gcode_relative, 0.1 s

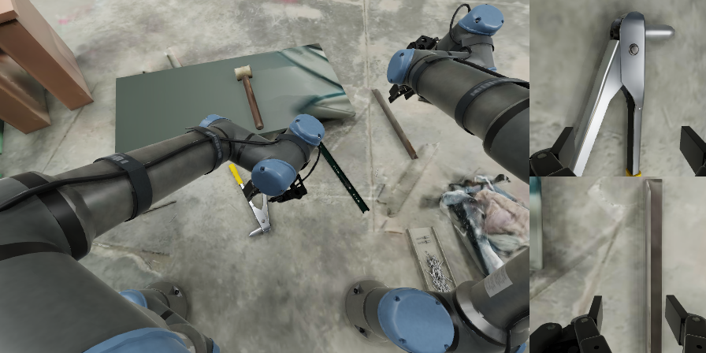R 662 -474 131, 20 4 -98, 24 -97 0, 56. L 322 17 65, -16 34 -93, -40 84 38, 88. Camera 75 8 754, 41 -1 -91, -1 -100 0

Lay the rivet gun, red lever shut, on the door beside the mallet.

T1 G91 G1 X-1.0 Y-3.9 Z-0.5
